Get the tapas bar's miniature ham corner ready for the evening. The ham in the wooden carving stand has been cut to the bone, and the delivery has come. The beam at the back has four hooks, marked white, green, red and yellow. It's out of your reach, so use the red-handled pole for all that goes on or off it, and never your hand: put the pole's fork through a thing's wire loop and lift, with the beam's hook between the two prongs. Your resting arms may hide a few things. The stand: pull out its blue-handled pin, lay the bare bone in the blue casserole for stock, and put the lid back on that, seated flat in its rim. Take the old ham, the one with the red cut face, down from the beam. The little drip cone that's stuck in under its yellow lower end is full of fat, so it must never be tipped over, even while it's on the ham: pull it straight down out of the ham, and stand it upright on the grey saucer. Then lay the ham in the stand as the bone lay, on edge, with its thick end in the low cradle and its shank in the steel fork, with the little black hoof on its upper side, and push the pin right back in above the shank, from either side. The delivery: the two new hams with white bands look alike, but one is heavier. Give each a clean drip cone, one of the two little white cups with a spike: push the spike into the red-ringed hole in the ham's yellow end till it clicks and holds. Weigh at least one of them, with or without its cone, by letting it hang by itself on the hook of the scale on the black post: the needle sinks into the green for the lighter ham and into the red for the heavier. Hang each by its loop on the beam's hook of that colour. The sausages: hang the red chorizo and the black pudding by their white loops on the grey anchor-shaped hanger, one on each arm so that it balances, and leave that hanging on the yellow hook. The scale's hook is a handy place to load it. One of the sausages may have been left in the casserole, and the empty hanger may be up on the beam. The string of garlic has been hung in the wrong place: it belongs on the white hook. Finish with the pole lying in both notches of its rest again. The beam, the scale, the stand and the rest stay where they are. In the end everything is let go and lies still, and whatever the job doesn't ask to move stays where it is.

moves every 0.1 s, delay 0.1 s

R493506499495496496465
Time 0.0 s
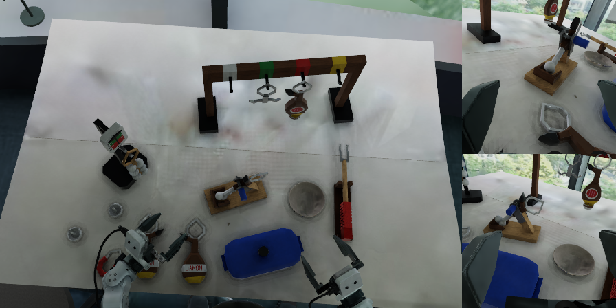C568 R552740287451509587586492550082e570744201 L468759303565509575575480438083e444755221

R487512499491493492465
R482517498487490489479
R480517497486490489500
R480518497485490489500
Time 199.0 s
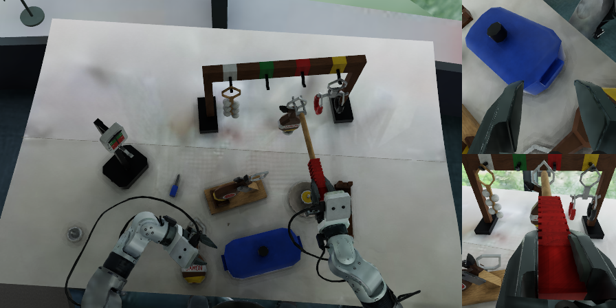C568 R551723321486520597599502514022e583733245 L493763283576559471444536425042e436736256

R504496526502504497490 L502512500510516513500
R503499524501503497490 L500511501511516513500
R502500522502502497490 L498510502511516513500e507487517
R502498521502502498490 L496509503511516513500e506484517
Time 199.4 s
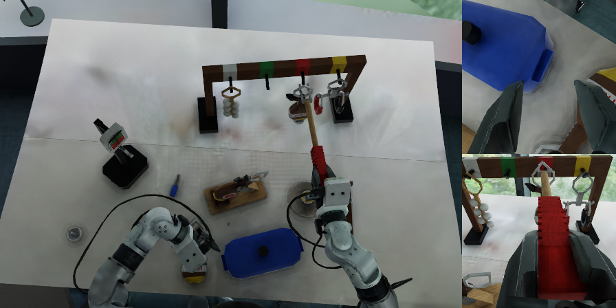C568 R552722329490519598599502510022e580733251 L493767283560573467426535442042e439734260

R502497518503502498490 L494510503510516513500
R502497516503502497490 L492510504509516513500
R502501510502502497490 L491507507510516514500
R502501506503501497490 L490505509511516514500e508485514
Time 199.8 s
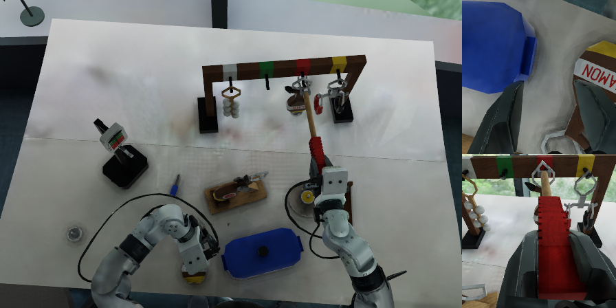C568 R552724335490520597599502510022e578733254 L491770284542585467412529462042e442730265

R502497503504501498490 L488504510511515514500e507482513
R503495502504501498490 L486505509510515514500
R503495501503502498490 L485504509508513514500
R503494501503502498490 L487501511508512512500
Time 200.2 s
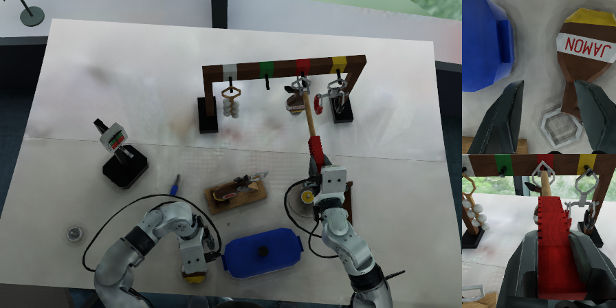C568 R552725335490520597599502510022e578733254 L487772287522594473403518482042e444726269

R502494501503501498490 L490499511507510510500e507485509
R501494501503501498490 L493499508505507507500e505484507
R502494501503501498490 L494500506504505506500
R501495501502501498490 L493501506503504506500
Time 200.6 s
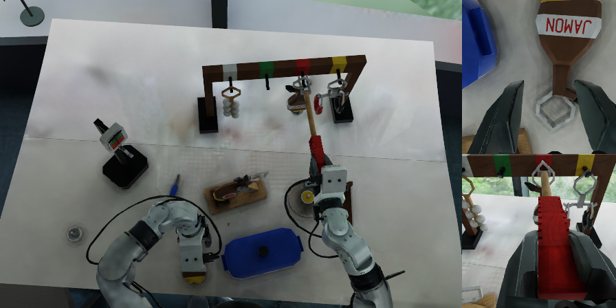C568 R552724336491519598600501509022e578733254 L484772290510597478401509494042e446722271

R500496500 L493498509505505506500
R500498500 L493497510505506506500e505485506
L495497508504505505500e505483505
L496499505502503504500
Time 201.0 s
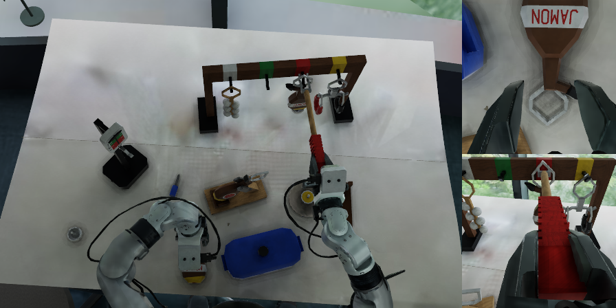C568 R552723336491518598600500509022e578733255 L481772292503598481400503500042e447720272

L497500502
L499498504
L501497505
L501497505
